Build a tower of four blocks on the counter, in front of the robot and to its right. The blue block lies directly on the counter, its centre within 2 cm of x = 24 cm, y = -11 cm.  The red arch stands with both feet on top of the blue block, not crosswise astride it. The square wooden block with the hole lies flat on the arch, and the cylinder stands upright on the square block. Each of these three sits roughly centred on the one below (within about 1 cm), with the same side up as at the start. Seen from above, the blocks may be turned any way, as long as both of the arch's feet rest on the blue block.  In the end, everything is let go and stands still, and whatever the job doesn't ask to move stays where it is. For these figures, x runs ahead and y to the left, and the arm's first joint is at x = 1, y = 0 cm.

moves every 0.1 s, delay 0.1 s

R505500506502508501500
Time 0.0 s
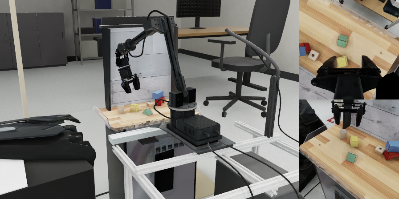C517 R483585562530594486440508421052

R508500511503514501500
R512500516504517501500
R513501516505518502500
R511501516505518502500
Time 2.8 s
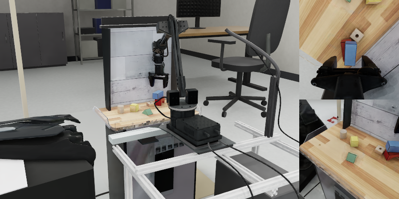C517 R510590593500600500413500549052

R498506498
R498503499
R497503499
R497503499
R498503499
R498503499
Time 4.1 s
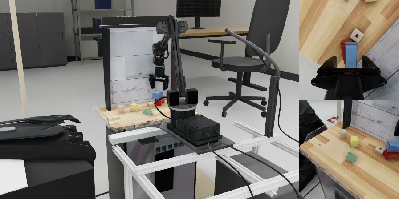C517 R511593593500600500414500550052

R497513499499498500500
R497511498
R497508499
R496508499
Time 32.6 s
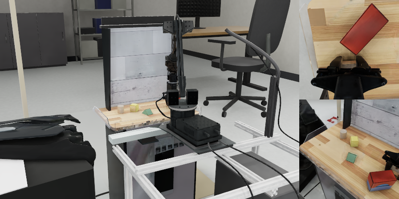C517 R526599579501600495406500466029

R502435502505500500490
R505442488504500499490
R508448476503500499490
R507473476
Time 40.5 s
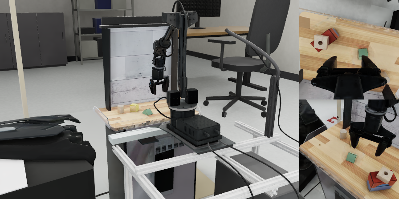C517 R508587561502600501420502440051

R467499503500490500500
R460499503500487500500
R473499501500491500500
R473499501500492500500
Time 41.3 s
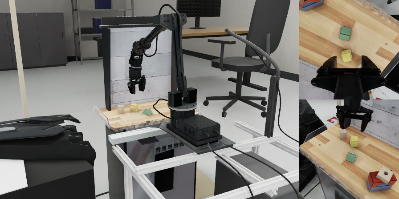C517 R484587564501600501438502421051

R468506502500489500500
R465508502500488500500
R474506499500492500500
R484509499500493500500
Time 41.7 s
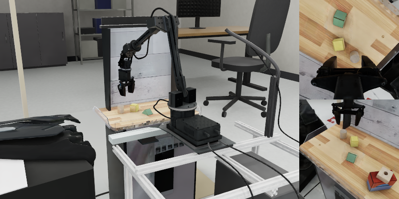C517 R474590565501600501447501415051

R489513501500493500500
R490514501501494500500
R490511501501495501500
R491508501501495501500
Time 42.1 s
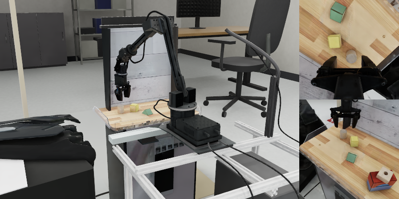C517 R471595565502600500454501411051

R492506501501496501500
R492505501501497501500
R492505501501497501500
R492505501501496501500
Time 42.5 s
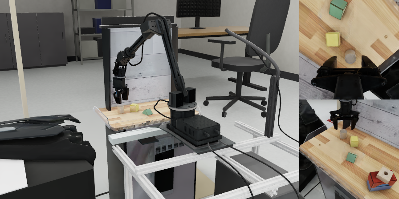C517 R470598565502600500457501410051

R493504501501497501500
R494501501
R495499501
R495498502
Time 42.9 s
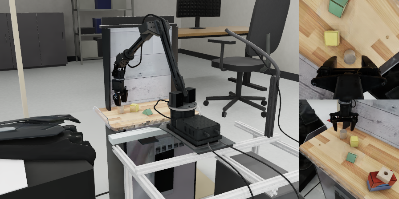C517 R469600565502600500459501409051

R496499501
R497499501
hold
hold
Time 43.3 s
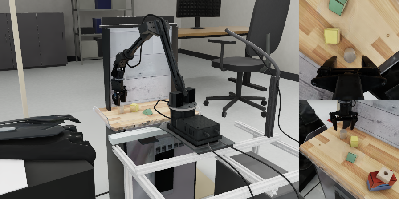C517 R468600566501600502460502409051

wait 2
R500507499
R500512498
R502514497
R502512497
R503511496498500498500
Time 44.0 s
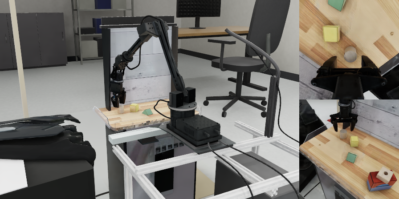C517 R467603566500600503460502408051

R503510496
R503510496
R502509497
R504509496498501499500
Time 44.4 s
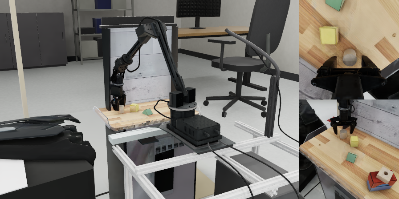C517 R467606566500600502460502408051

R503506497498501499465
R503503498499500499465
R503502498499500500479
R503501498499501500490
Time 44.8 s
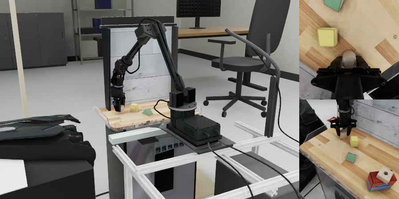C517 R467607565501600501461502408027

R503501499500501499490
R503502499500501499490
R503501498
R502501498
R502501499
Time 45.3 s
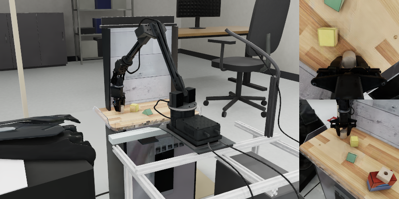C517 R468607565501600502461502408027

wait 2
R501480500
R500459500
R504444502
R507438504502500503490
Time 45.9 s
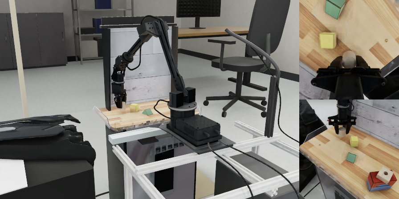C517 R470597562505600497461499408027

R524447506503500503490
R541458508503500503490
R544476506502502502490
R540489505502502501490
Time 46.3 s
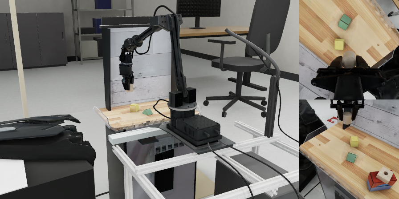C517 R484582563502600499462500407027

R538494504
R526495504
R526495505502502502490
R531496504
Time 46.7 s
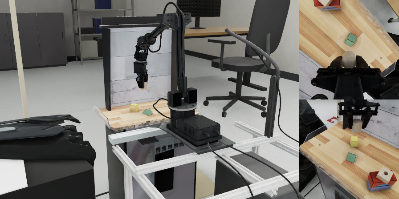C517 R495581563503600499463500407027

R537495504502502501490
R527495505502503501490
R527496505502502501490
R532497504
